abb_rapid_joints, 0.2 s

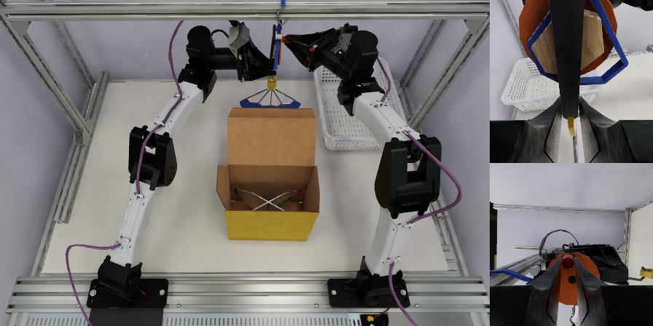R joints 7 112 93 22 -34 91, 546 -110 368, 75 66 5, 4 3 -100, 14. L joints -21 149 143 22 72 -9, 526 -67 296, -6 -100 8, -99 6 -10, 18. Camera -167 1 954, 51 1 -86, 0 -100 -1
T_ROB_R: MoveAbsJ [7.5,112.4,93.1,22.4,-33.8,90.8], vmax, fine, tool0;
T_ROB_R: g_MoveTo 14.2;
T_ROB_L: MoveAbsJ [-21.1,148.8,142.9,22.4,72.5,-9.5], vmax, fine, tool0;
T_ROB_L: g_MoveTo 17.9;

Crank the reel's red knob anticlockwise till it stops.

T_ROB_R: MoveAbsJ [7.9,109.7,89.1,24.6,-38.0,90.4], vmax, fine, tool0;
T_ROB_R: g_MoveTo 0.0;
T_ROB_L: MoveAbsJ [-20.2,151.9,144.8,19.9,70.1,-9.9], vmax, fine, tool0;
T_ROB_L: g_MoveTo 0.0;
